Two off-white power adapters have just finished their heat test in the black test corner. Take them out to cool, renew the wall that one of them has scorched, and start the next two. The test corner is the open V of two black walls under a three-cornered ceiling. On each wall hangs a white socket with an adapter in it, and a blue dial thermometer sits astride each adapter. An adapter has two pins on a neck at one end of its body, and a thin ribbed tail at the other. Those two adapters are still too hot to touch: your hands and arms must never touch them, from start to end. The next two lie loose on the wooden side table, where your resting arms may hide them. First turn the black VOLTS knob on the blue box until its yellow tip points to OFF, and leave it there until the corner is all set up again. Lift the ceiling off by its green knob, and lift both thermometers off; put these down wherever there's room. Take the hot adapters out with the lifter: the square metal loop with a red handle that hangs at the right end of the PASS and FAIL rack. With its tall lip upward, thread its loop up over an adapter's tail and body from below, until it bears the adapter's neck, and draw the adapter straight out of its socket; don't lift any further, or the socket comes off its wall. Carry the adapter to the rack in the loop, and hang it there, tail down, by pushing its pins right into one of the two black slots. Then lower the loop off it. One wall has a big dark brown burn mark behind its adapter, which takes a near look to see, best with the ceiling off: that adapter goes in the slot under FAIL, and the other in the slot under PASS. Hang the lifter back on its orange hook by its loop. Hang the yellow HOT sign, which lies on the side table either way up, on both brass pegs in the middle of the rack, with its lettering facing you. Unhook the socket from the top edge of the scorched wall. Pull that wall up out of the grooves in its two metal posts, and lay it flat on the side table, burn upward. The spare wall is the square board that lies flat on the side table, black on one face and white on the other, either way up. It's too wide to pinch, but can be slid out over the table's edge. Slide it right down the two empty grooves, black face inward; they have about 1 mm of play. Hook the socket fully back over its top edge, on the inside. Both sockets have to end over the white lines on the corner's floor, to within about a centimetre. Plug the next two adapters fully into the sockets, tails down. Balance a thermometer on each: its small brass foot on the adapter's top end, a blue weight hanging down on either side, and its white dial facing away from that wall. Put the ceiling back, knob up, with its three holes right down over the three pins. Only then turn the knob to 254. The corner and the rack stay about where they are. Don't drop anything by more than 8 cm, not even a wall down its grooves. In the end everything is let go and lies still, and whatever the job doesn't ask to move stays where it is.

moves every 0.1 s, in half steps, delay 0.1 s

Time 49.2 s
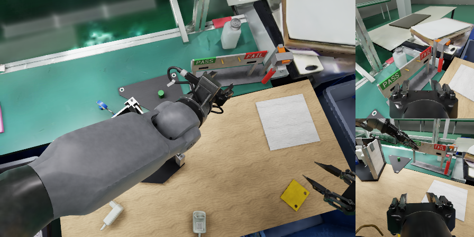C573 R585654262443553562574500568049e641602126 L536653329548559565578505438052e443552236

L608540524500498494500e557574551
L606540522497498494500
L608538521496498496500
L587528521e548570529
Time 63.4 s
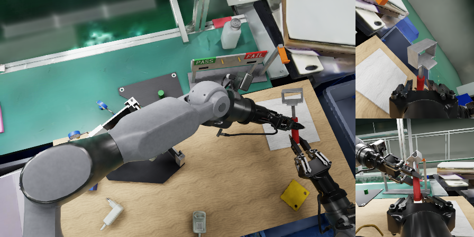C573 R583666289463510592593505537018e642603154 L587659293591539490528421445036e444601253

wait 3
L469488504
L439474507
L411456502507502502500
L400444488512504505500e415428472
L398438473518506511500e414410462
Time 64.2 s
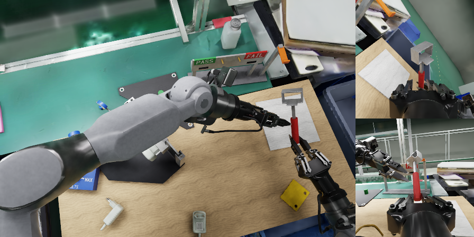C573 R583666289463510592593505537018e642603154 L573654295591541491530423443036e433596251

L401438468522506512500
L403438464523506514500
L401442462525506515500e421424436
L403438464526508514500e429422430
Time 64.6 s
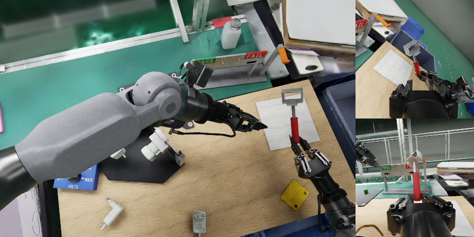C573 R583666289463510592593505537018e642603154 L552642290586551496534436431036e416581241

L403438464525508513500
L401438465523506514500
L403438464523506514500e434454414
L401440465525506513500e437458409
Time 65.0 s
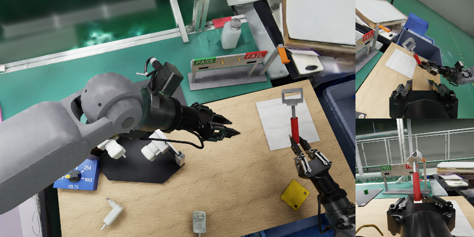C573 R583666289463510592593505537018e642603154 L531631284580560502537454419036e401571226

L397448464526508514500
L394464463526508514500
L393474462526506514500e448476391
L389494460526506514500e445500391
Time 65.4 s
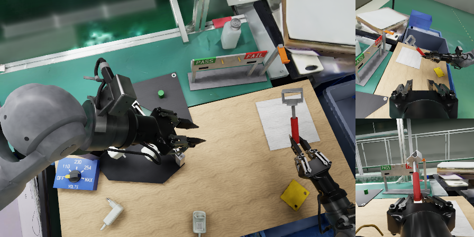C573 R583666289463510592593505537018e642603154 L509622277573567511537475411036e388566207

L389508460528506516500
L396530462525506515500
L403540461522508512500e447572408
R476476500497492500490 L409554461521506511500
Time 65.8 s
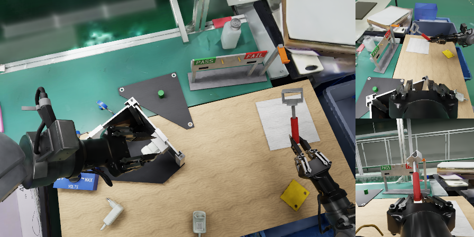C573 R583666289463510592593505537018e642603154 L488625272566572522536496407036e378571189

R453452499494486500490 L411560464522506510500
R429424496491480502490 L414566462524508511500e512440376
R414420488487478504490 L399574462522504515500e532410371
R445446493494486503490 L433552474509498510500
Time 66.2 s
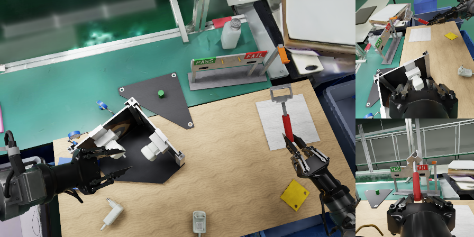C573 R575659288455516588589508544018e642600152 L470636266562572531530515406036e373574168

R480480496 L482520486
R501506499
R503504500
R503504500
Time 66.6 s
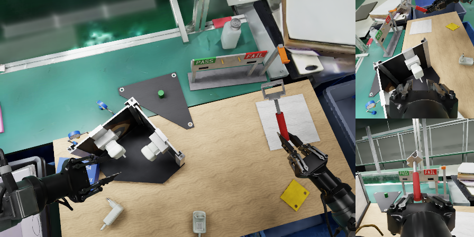C573 R568651287449517584586510550018e642598151 L462643263558574534530520407036e376568159

R503504500
R503504500
R501504501
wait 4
R457480485490492501490 L461528489508502506500
R416458473479484503490 L423556478518504511500
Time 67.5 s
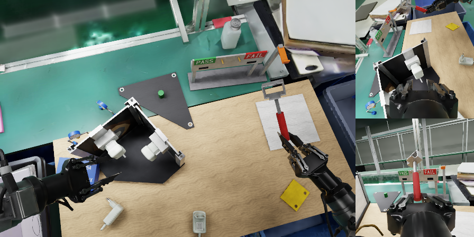C573 R567652287449519584586511550018e642598151 L461643263558574535529522407036e377568157

R390438459477482504490 L404574468519502512500
R391450453474484504490 L405574467519502512500
R387464443471484504490 L410572468516502512500
R390468443470484503490 L414570470515502511500
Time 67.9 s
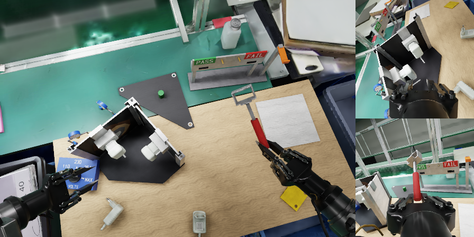C573 R548645279440534573580525555018e642594152 L443656258552572545522540411036e382562146

R391472442470484503490 L430554477512500508500
R392472443472486501490 L441542483508498506500
R394474442469486501490 L469520493
R394472442469486501490 L486508499
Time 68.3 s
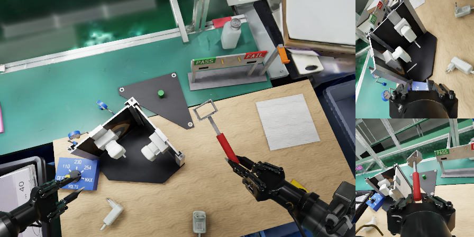C573 R526640267433548556574541554018e639587161 L431666254549571551518549415036e384560142

R397474445470486503490 L494500503
R397478442470486503490 L494500503
R399492445470486503490 L497500503
R401502450472486501490 L497498503
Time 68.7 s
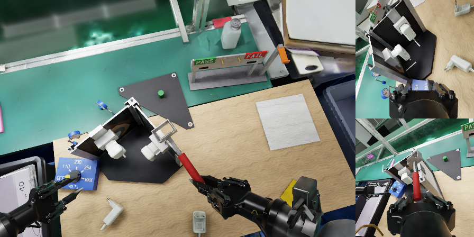C573 R504637254427558536568555549018e632578175 L430667254549571551518549415036e384560142

R416526457474490502490 L497500503
R430540464479492503490 L496500501
R450570472483494502490 L496500501
R461590478487496501490 L497500503
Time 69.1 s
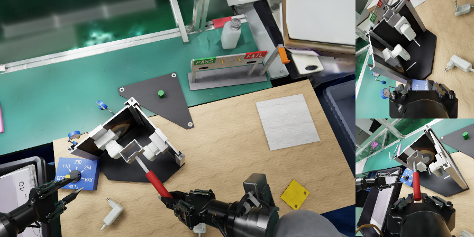C573 R488641246424561521564564543018e624574188 L430667254549571551518549415036e384560142

R475608485490498501490 L497500503
R484614488494498503490 L497500503
R492610491 L496500501
R492598491496500501490 L496500501
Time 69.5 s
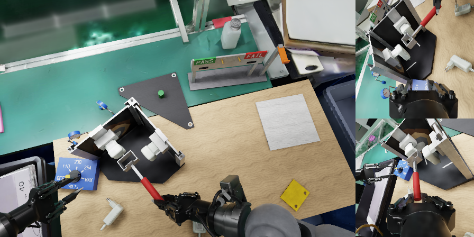C573 R482664242423562516562567541018e619584200 L430667254549571551518549415036e384560142

R487572501 L497500503
R485554508 L497500503
R484532515 L497500503
R484524518 L496500501
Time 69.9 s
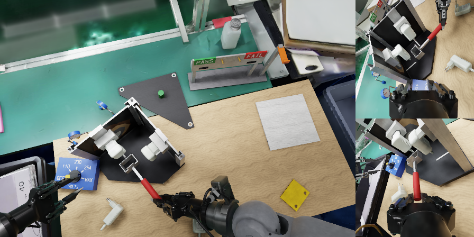C573 R480678243422561515561568540018e616592205 L430667254549571551518549415036e384560142

R491510514 L496500501
R497502506
hold
hold
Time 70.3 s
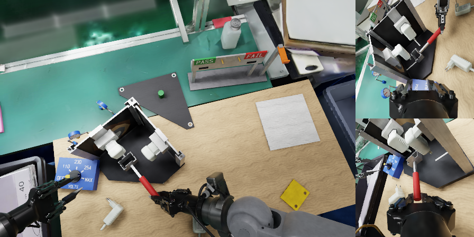C573 R478680245423562515562568540018e613594208 L430667254549571551518549415036e384560142

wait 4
R488504511499500501490
R476508524
R476510524497500500490
R482508519
R490504509504500504490
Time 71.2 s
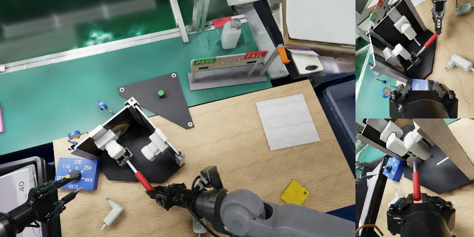C573 R474681249422561514561569539018e610595211 L429667254549571551518549415036e384560142

R497502500508500509490
R503504494509500510490
R502504493509500510490
R500504492508500509490
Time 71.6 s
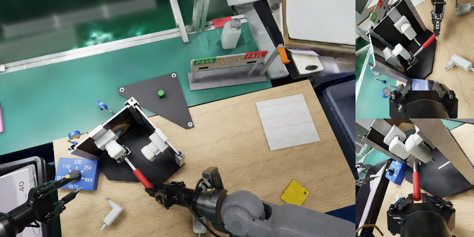C573 R473681250418555518557570544018e611598210 L429667254549571551518549415036e384560142

R502504493507500507490
R500504494
R500504494
R499500496
